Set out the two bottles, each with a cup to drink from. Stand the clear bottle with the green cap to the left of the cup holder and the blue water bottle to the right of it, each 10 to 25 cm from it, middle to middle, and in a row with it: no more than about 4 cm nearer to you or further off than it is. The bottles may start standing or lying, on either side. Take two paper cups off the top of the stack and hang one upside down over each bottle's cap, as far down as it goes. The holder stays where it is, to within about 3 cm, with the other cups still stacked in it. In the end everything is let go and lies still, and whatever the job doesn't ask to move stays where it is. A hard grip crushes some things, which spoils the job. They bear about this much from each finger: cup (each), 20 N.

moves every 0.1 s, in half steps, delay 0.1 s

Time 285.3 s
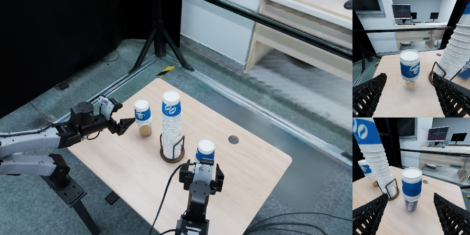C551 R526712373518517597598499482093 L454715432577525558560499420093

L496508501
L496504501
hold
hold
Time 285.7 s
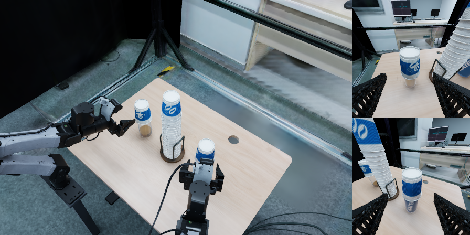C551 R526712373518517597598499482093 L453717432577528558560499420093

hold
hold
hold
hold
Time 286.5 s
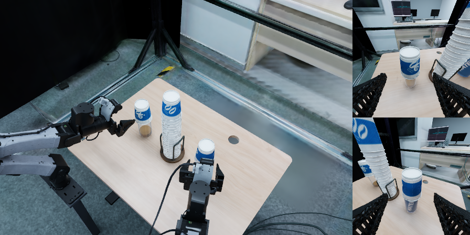C551 R526712373518517597598499482093 L453717431577528558560499420093

hold
hold
hold
hold
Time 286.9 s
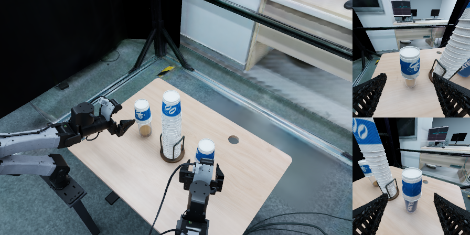C551 R526712373518517597598499482094 L453717431577528558560499420093

done
